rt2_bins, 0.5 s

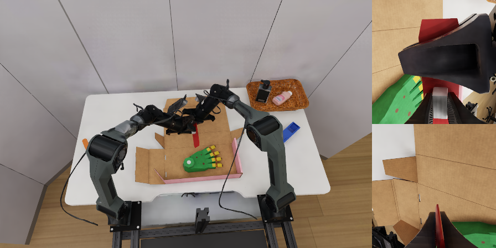R 356 1 134, -19 53 -82, 6 -83 -55, 2. L 314 -1 163, 2 -73 -68, 2 -68 73, 14. Camera -147 23 1051, 48 0 -88, -4 -100 -2

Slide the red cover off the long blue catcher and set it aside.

0 127 128 128 128 127 128 210 128 128 129 128 128 127 255
